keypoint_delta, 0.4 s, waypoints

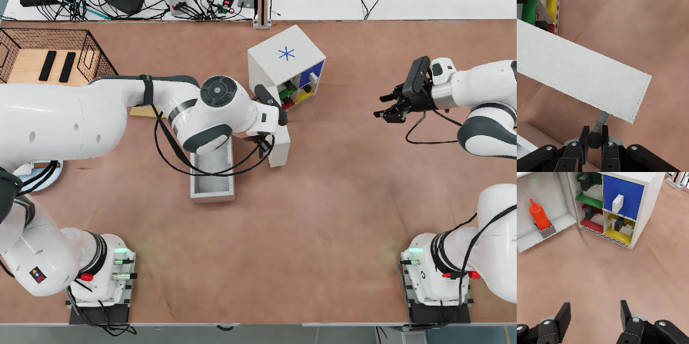R 378 834 522, -56 78 28, 43 -1 90, 58. L 5 838 410, 24 96 17, 57 -1 -82, 18. Camera 1044, 0 94 34, 100 0 0

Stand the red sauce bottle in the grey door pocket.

R503502499499502495505504502 L499500498492500518512500490
